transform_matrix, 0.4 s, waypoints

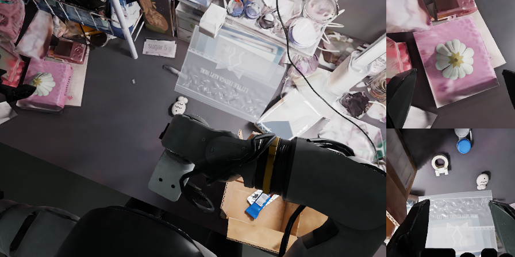R 211 30 199, 21 4 -98, 11 99 7, 55. L 213 438 113, 61 -8 -79, -11 -99 1, 76. Camera 99 -14 727, 24 10 -97, 37 -93 0
right matrix: -0.970 0.113 0.214 0.211 0.125 0.991 0.040 0.030 -0.207 0.066 -0.976 0.199; gripper: 0.055
left matrix: 0.788 -0.114 0.605 0.213 -0.083 -0.993 -0.079 0.438 0.610 0.012 -0.792 0.113; gripper: 0.076

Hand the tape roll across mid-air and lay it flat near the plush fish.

right matrix: -0.924 -0.023 0.383 0.222 -0.095 0.981 -0.169 0.013 -0.371 -0.192 -0.908 0.067; gripper: 0.056
left matrix: 0.788 -0.114 0.605 0.213 -0.083 -0.993 -0.080 0.438 0.611 0.013 -0.792 0.113; gripper: 0.077
